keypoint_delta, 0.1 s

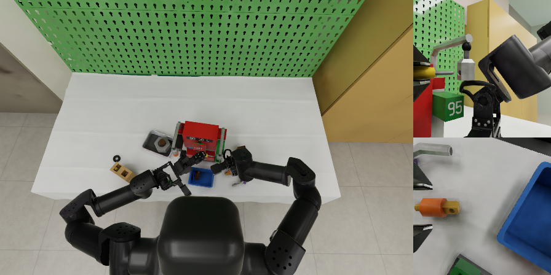R 166 1193 337, 3 100 0, -36 1 93, 41. L -3 930 334, 85 -1 52, 2 100 0, 15. Camera 1249, 2 91 42, 100 -2 0

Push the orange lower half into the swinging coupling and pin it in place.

R501512501501500498497499506 L500500500500485500500515500
